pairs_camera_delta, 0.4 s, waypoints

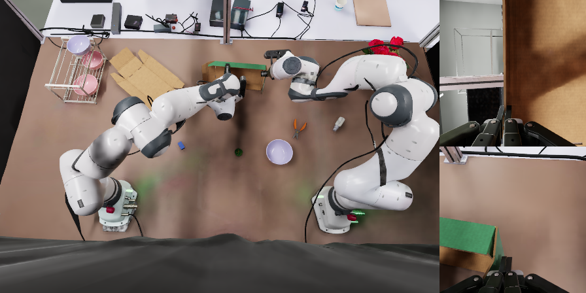R 266 -386 1273, -5 -20 98, 100 -9 3, 1. L 43 -428 1271, 6 -84 54, -1 54 84, 4. Camera 1219, -1 -32 -95

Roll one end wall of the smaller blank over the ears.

R: position x=+2 y=+3 z=-9 rotation rx=+1.0 ry=+0.3 rz=-0.3 grip=+1 | L: position x=-2 y=+8 z=+2 rotation rx=-2.2 ry=+0.2 rz=+0.4 grip=-4
